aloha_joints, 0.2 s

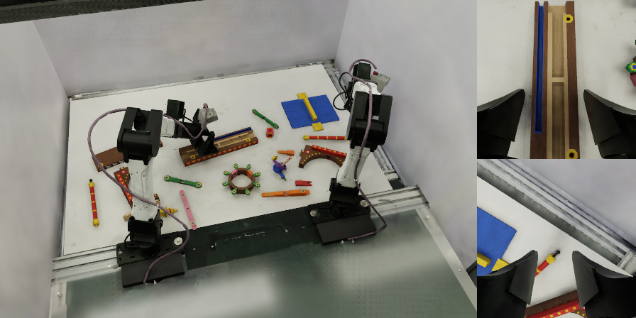R joints -25 87 57 -24 20 25, 309 -500 113, 35 -55 -76, -84 -54 0, 49. L joints -22 112 60 3 49 40, 360 46 50, 14 -86 -50, -99 -16 1, 85. Camera -595 162 1148, 61 -14 -78, -22 -98 0
[-0.379, 1.949, 1.044, 0.060, 0.847, 0.696, 1.00, -0.438, 1.524, 0.999, -0.428, 0.347, 0.443, 0.57]

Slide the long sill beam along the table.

[-0.381, 1.952, 1.048, 0.061, 0.845, 0.696, 1.00, -0.438, 1.524, 0.999, -0.428, 0.347, 0.443, 0.58]
